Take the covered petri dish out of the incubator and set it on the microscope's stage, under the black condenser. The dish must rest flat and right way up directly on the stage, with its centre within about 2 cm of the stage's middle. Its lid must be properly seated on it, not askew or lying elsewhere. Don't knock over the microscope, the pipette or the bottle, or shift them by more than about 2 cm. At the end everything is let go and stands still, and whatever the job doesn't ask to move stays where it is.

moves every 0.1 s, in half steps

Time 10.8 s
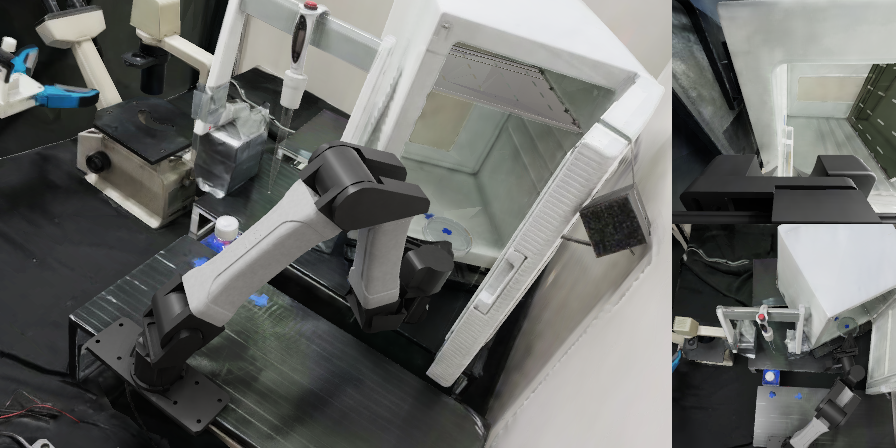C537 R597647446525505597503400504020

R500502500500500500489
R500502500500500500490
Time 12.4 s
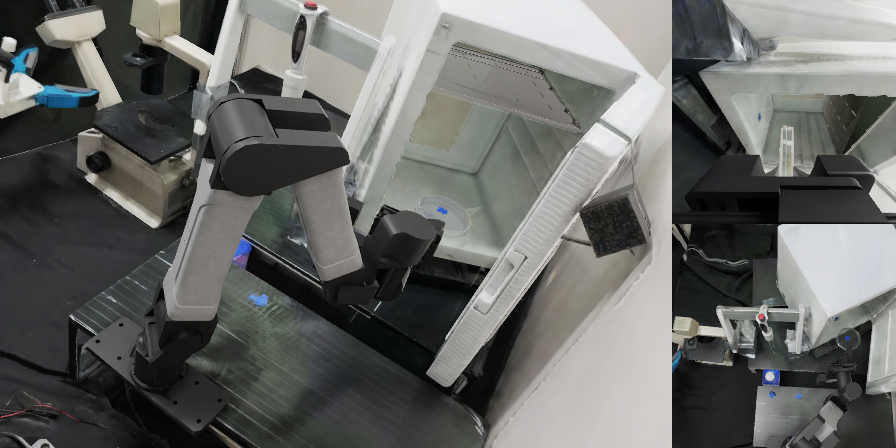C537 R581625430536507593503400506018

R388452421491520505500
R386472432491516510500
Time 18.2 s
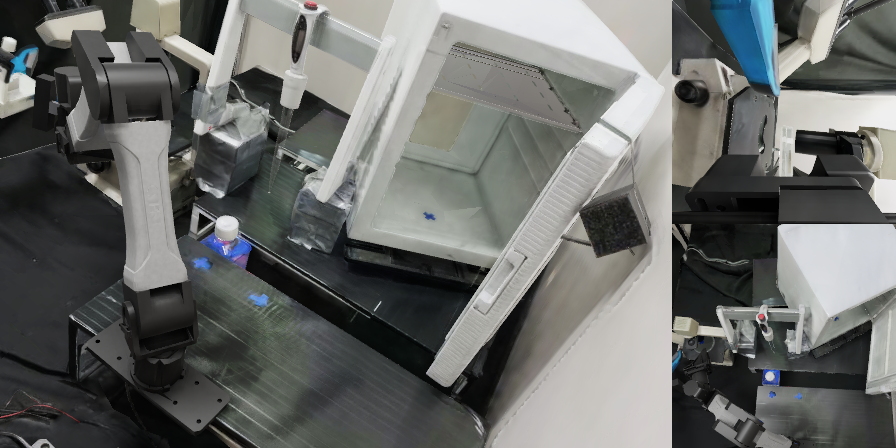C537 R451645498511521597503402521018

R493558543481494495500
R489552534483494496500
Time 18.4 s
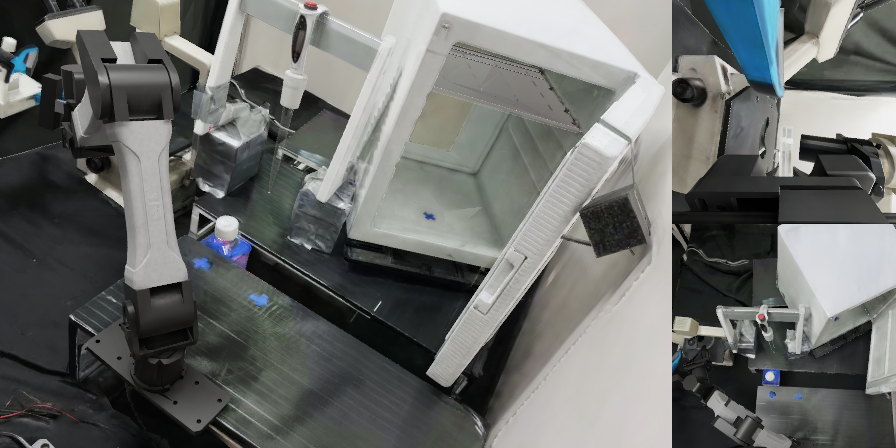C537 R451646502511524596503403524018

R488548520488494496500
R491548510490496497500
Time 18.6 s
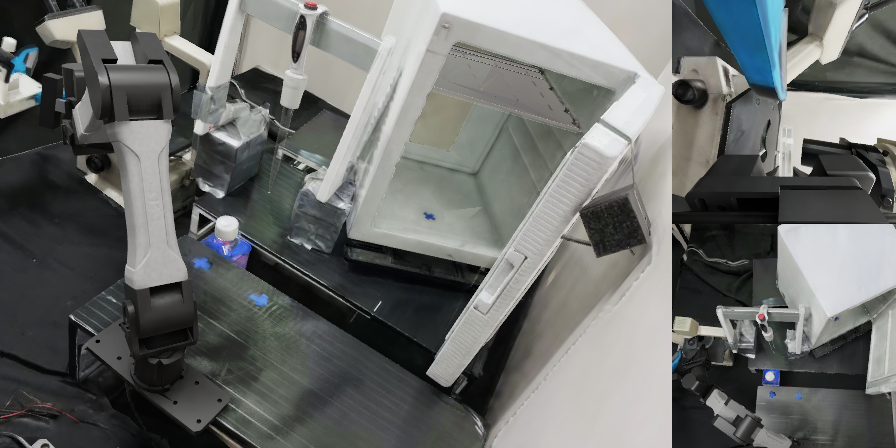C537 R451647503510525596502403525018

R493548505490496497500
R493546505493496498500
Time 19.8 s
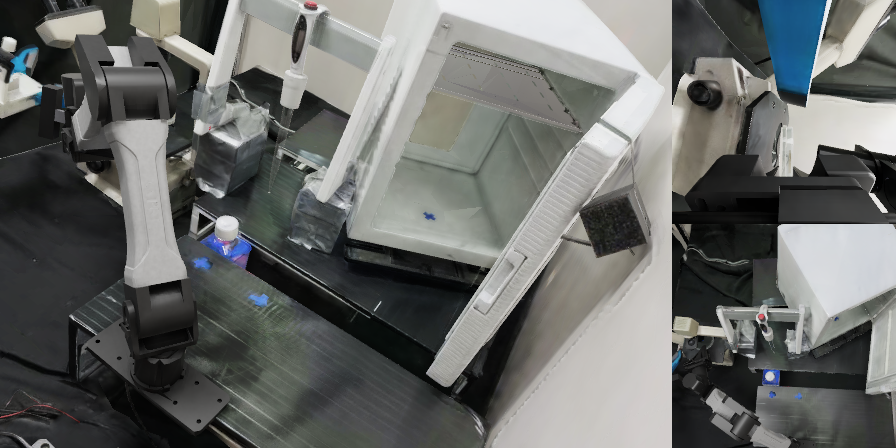C537 R450653504509529595500404529018

hold
R500498500492500501514
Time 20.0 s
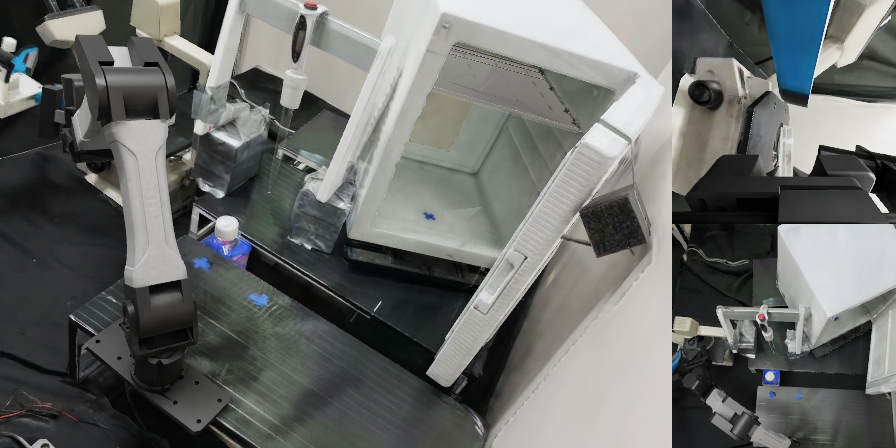C537 R450654504509529595500404529019

R501496502485500501505
R501498504477500502505
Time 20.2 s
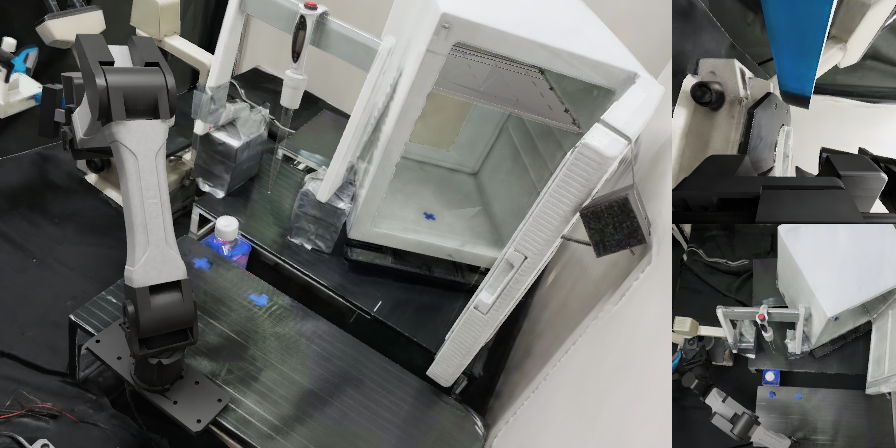C537 R450654504509532594501405532026

R503496501474500504500
R504498499474500504509
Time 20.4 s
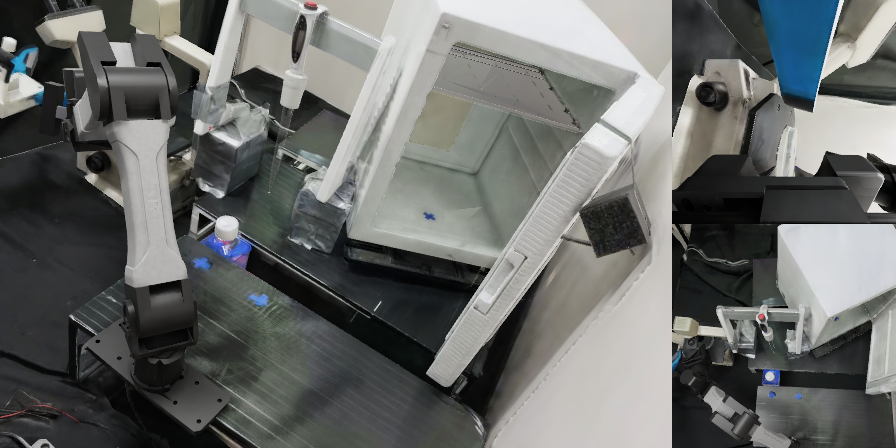C537 R450656505509538592501407538028

R504496494475500503500
R502492493480500503506
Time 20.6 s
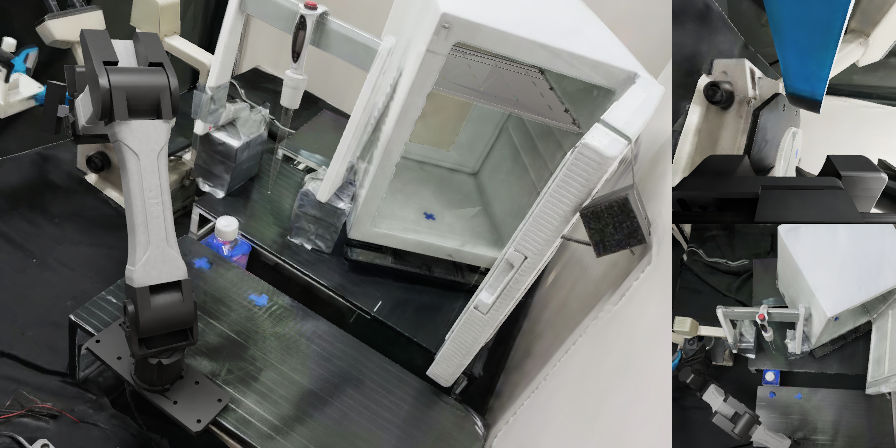C537 R450657506509543590502410543031

R502490493485500501500
R502490489490500502500
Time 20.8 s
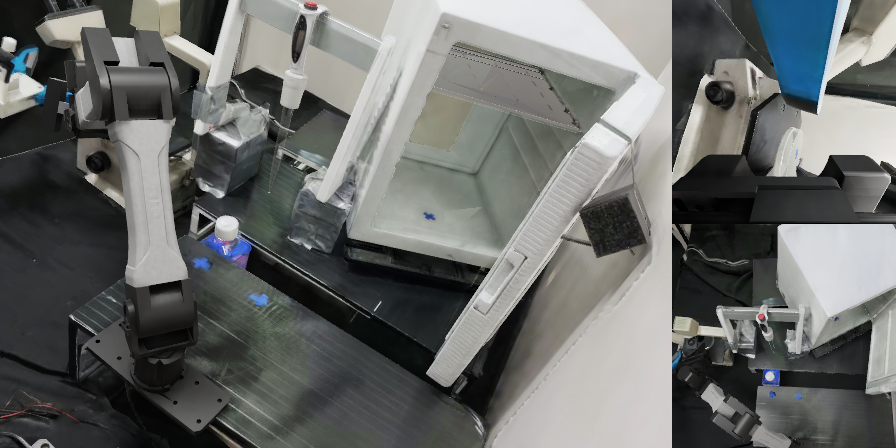C537 R450657506509545589502411545033

R502490482492500501500
R503490473492500501500
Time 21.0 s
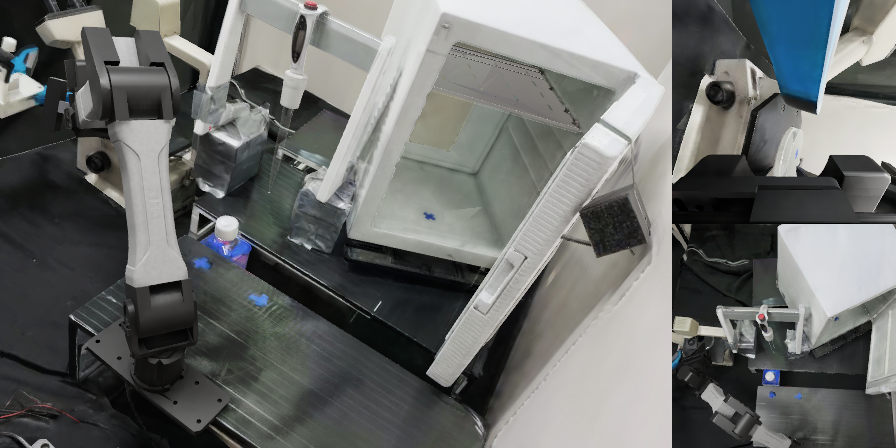C537 R450657506509545589503411545033

R501490463494498500500
R498490449494498500500
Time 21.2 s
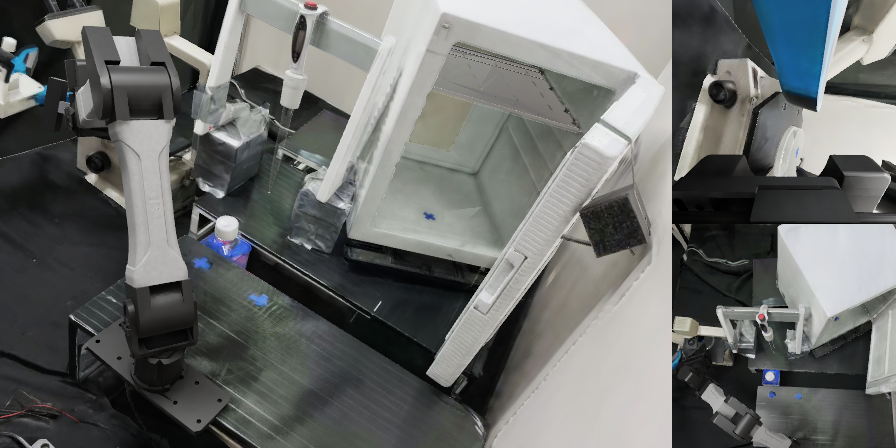C537 R451657504509546588503411546033

R499488441
R494482434498500501500
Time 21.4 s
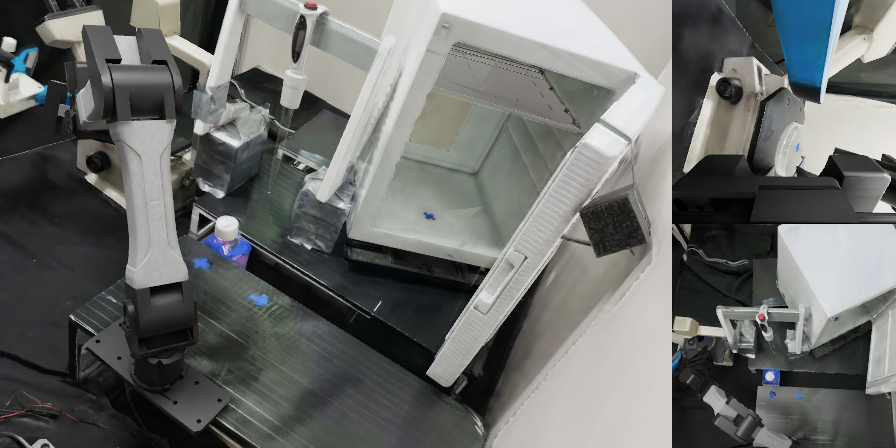C537 R451657501509547588503412547033

R492474428502500499500
R493462426508502499505
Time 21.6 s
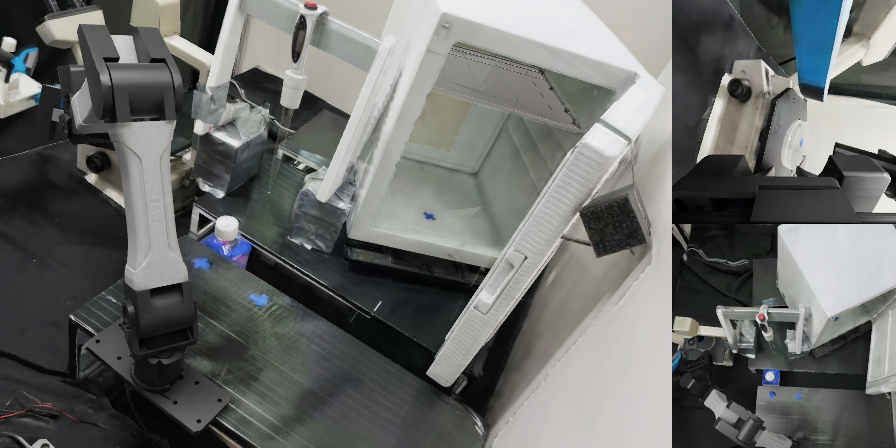C537 R450657496508548587502412548034

R494450427513502499505
R497436435517504500507
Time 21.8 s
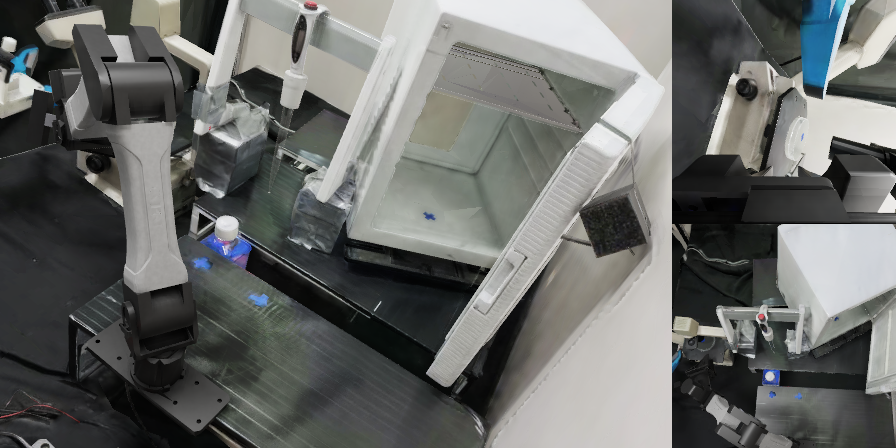C537 R449655491508547588500412547038

R498432439518504502500
R500436451516504502507
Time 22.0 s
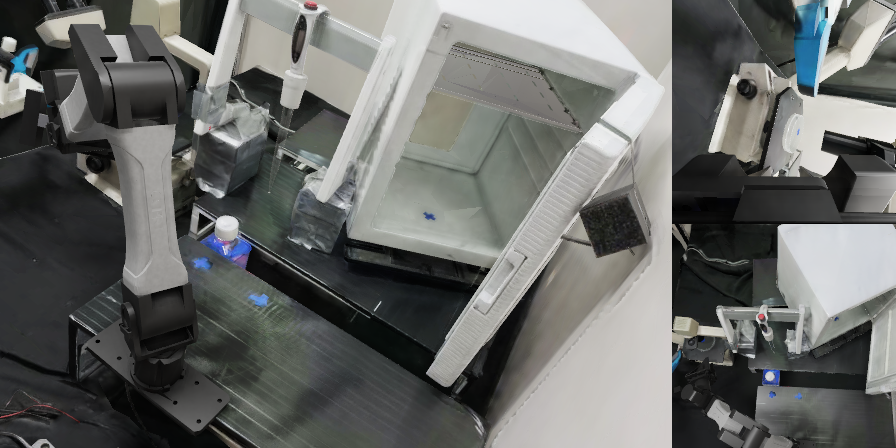C537 R449651487508544590500410544042

R501442459514504503500
R504456471511504502500
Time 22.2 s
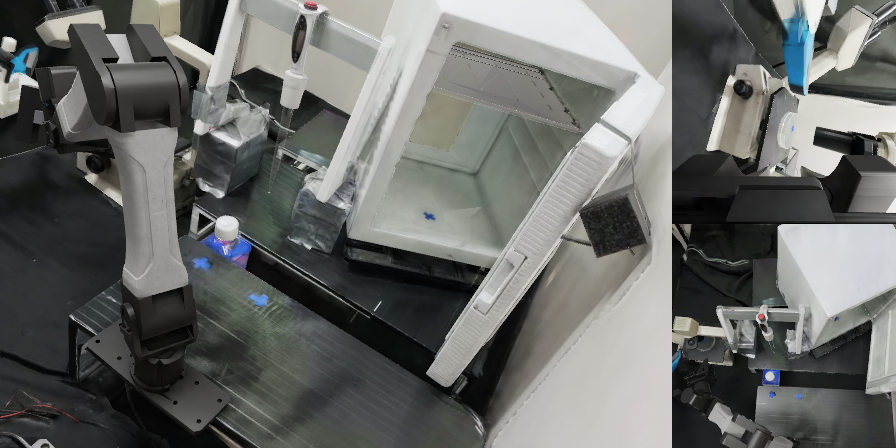C537 R448648485508541591501409541046

R506468476507504502500
R507478480504504500500
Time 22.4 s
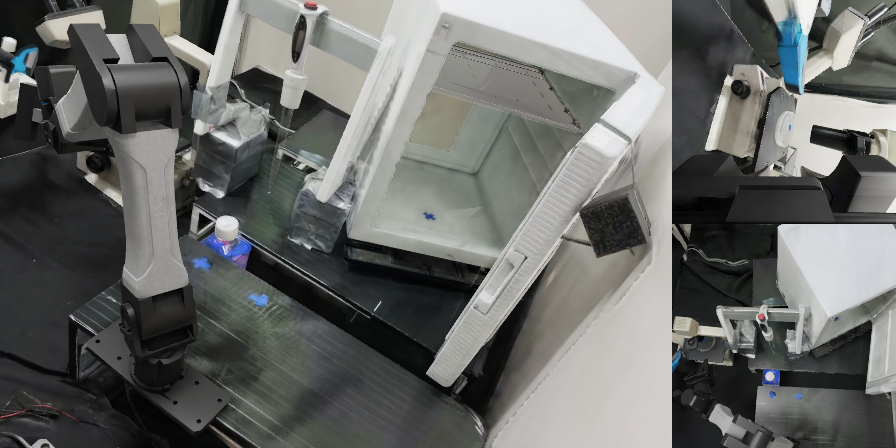C537 R448647484508540591501408540046

R505480481
R505482481
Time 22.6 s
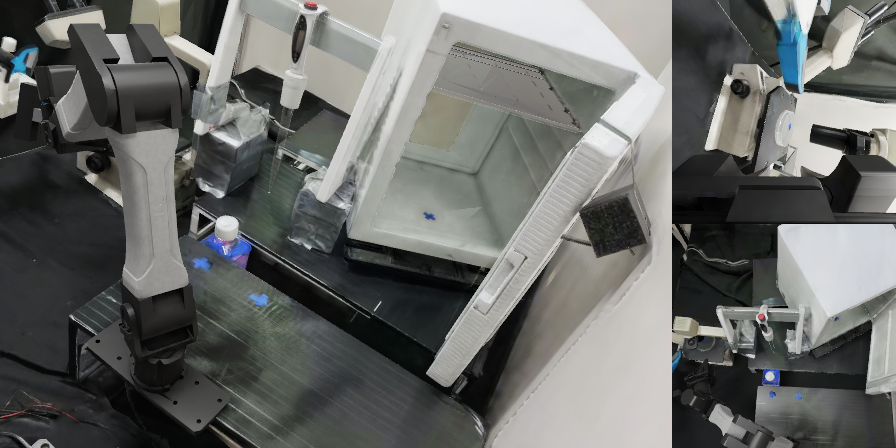C537 R448647484508540591501408540046

R504482481
R504482481
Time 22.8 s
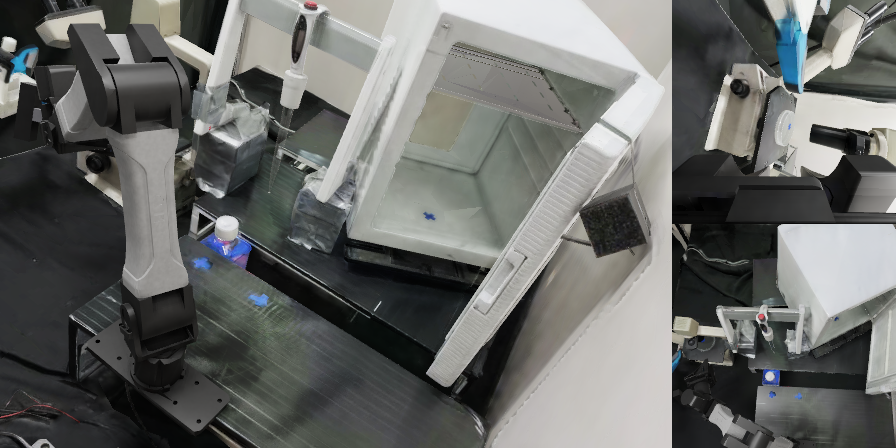C537 R449647484509540591501408540046

R504482483
R503484486
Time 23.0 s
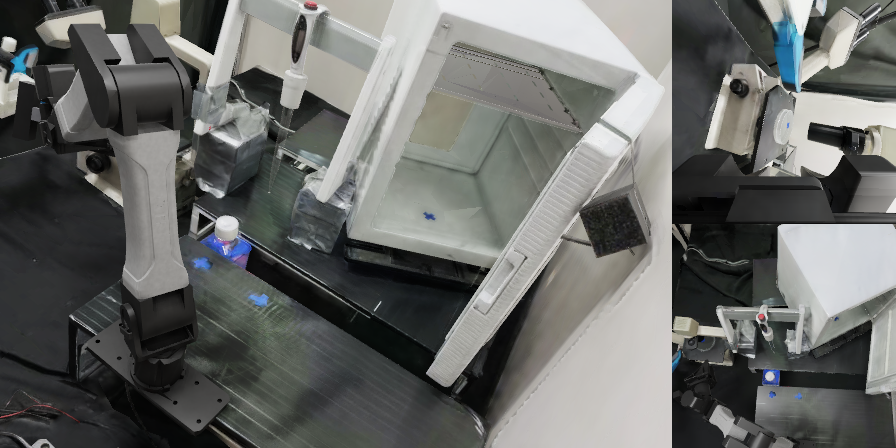C537 R449645483508539592502408539046

R503492492
R502502495
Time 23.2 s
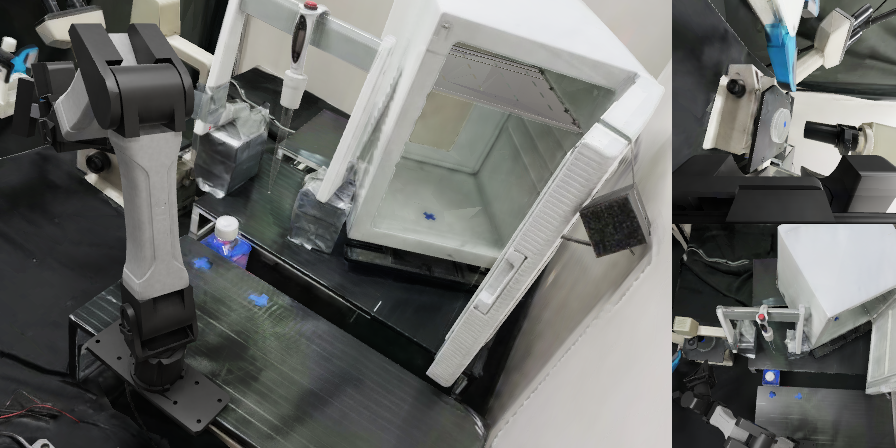C537 R449643482509538592503407538046

R503508497
R501508497
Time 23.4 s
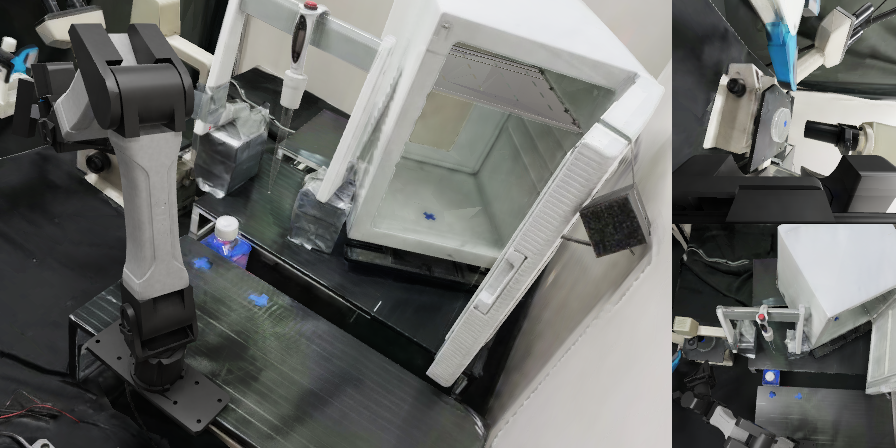C537 R449644482509538592503408538046

R501506497
R500504500
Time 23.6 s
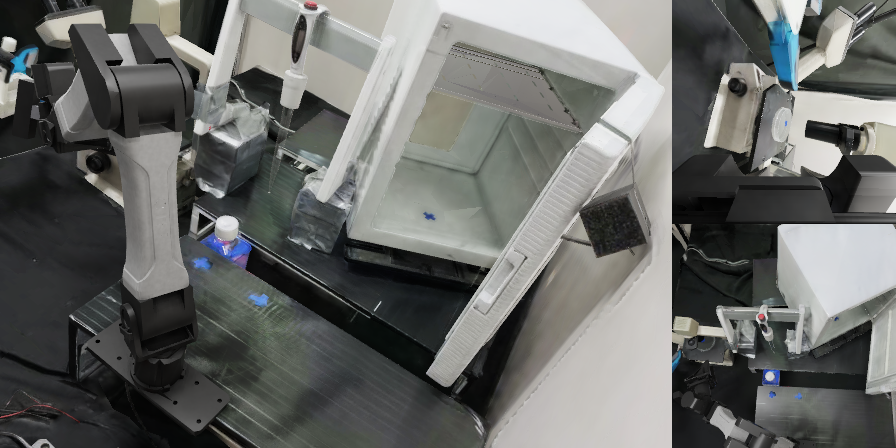C537 R449644482509538592502408538046

hold
hold
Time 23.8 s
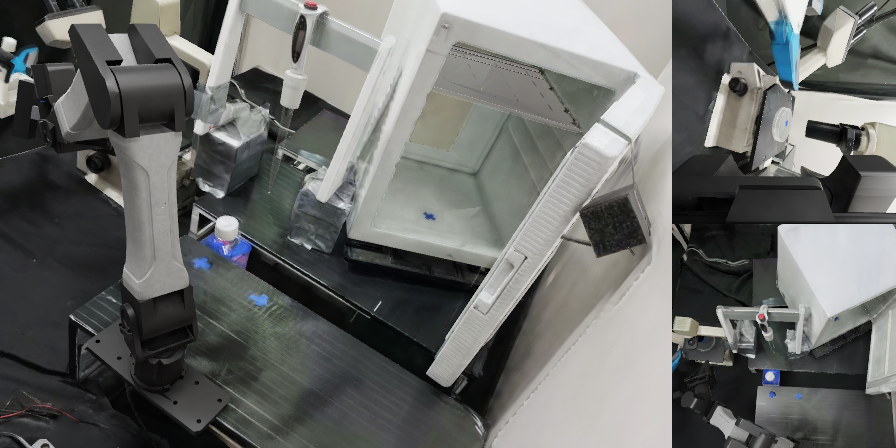C537 R449644482509539592502408539046

hold
hold
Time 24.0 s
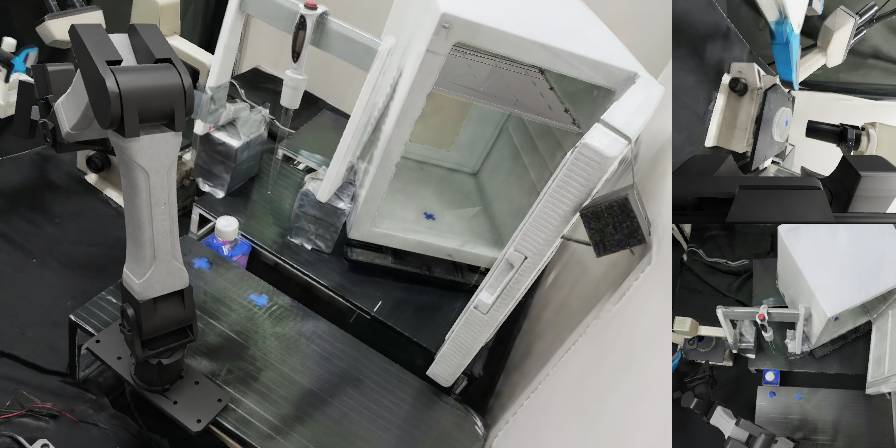C537 R449644482509539592502408539046

hold
hold
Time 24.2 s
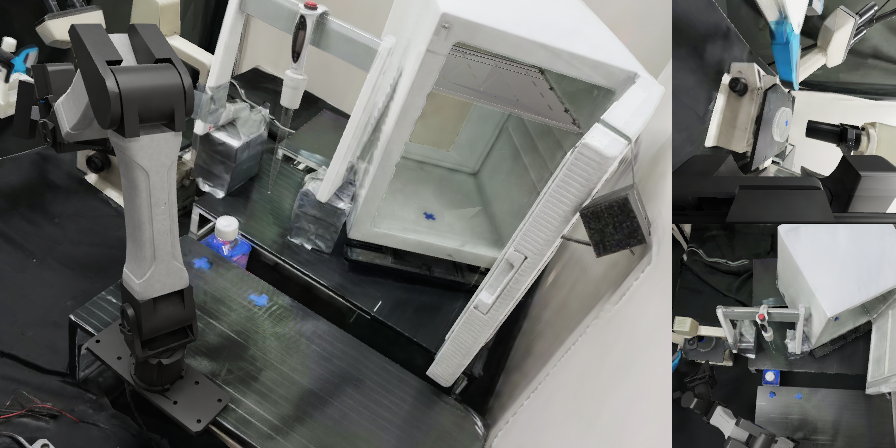C537 R449644482509539592502408539046

hold
hold
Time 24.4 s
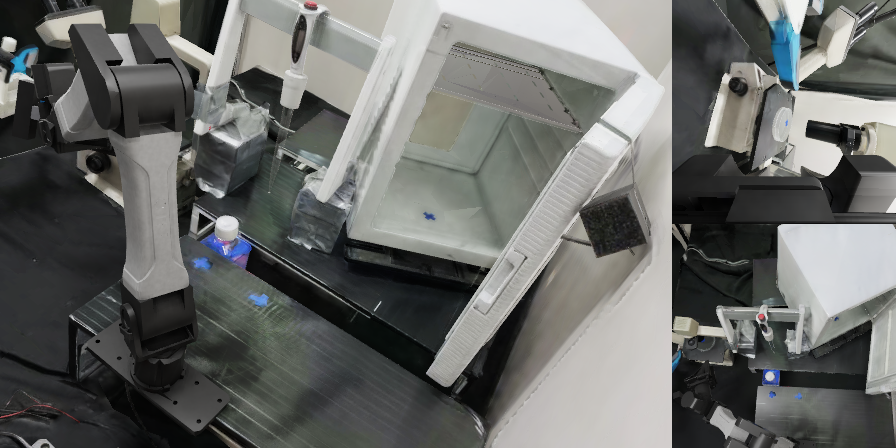C537 R449644482509539592502408539046

hold
hold
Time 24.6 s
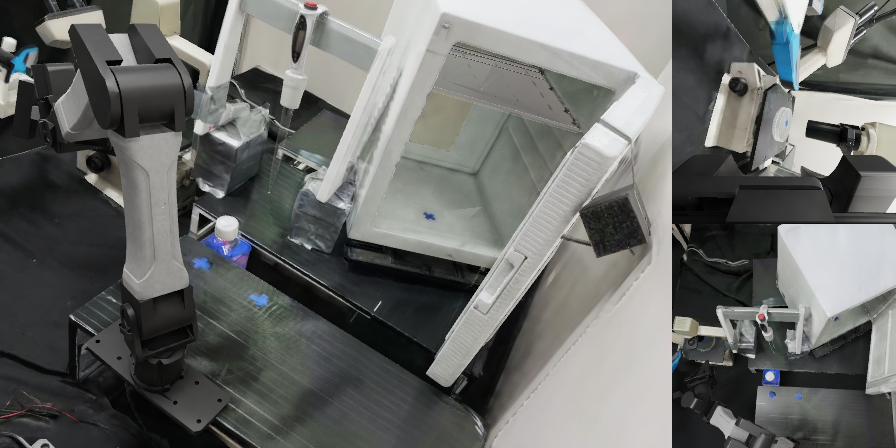C537 R449644482509539592502408539046

hold
hold
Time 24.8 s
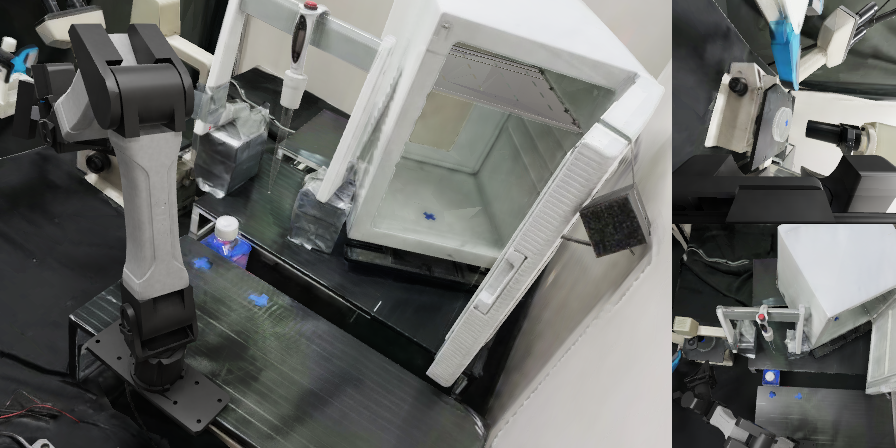C537 R449644482509539592502408539046

done
